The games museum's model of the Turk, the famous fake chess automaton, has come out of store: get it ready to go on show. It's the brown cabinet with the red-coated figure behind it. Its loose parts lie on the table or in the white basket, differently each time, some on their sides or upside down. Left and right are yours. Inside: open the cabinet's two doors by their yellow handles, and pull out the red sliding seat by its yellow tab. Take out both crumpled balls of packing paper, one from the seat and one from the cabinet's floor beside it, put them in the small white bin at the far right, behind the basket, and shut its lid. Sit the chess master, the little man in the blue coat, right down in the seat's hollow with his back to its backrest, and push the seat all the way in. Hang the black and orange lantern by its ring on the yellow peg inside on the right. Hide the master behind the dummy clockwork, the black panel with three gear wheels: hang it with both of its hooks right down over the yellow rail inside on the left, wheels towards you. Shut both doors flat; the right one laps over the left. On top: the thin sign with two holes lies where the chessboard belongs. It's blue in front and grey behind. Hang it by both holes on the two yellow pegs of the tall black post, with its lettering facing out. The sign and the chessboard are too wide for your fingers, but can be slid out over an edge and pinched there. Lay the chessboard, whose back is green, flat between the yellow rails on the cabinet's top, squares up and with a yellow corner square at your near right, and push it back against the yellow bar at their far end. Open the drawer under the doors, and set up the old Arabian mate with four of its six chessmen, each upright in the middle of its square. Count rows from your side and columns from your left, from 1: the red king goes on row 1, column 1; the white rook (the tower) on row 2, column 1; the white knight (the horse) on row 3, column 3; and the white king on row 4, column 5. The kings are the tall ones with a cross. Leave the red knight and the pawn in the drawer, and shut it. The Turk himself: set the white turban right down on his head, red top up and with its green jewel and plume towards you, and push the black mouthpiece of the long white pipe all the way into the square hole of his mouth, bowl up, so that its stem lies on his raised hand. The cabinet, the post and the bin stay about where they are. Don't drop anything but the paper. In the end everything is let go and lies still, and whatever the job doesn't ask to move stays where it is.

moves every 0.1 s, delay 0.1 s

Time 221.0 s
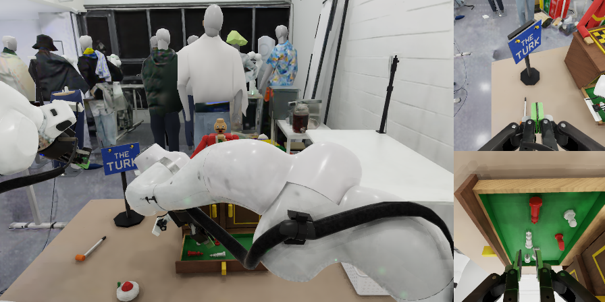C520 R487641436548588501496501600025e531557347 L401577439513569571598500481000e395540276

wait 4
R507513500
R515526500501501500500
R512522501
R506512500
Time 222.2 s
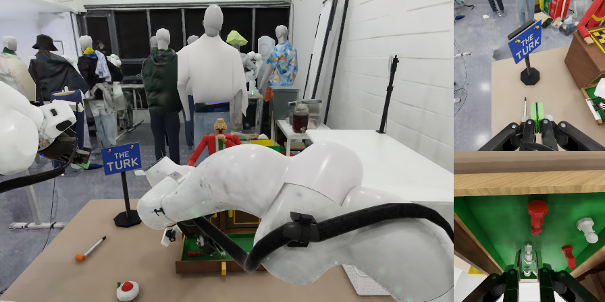C520 R493652436547588501497501600025e531557345 L401577439513569571598500481000e395540276

hold
R499499500500500500475
R500499500500500500475
R500500500500500499478
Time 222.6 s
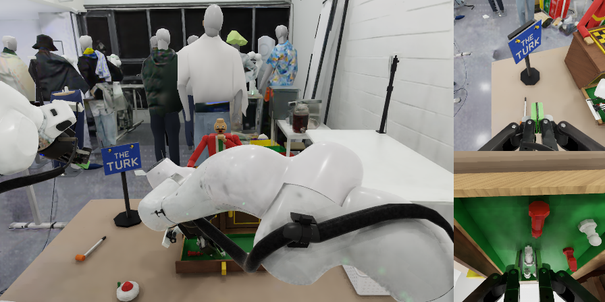C520 R493652436547588501497500600013e531557345 L401577439513569571598500481000e395540276

R500500500500500499487
R500500500500500500490
R500500500500500500490
R500500500500500500490
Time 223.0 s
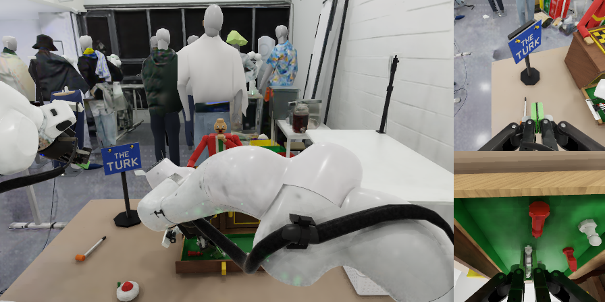C520 R493652436548588501497500600010e531557345 L401577439513569571598500481000e395540276

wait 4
R499495500
R499491500
R494485500
R490483499
R486479499
R486477500
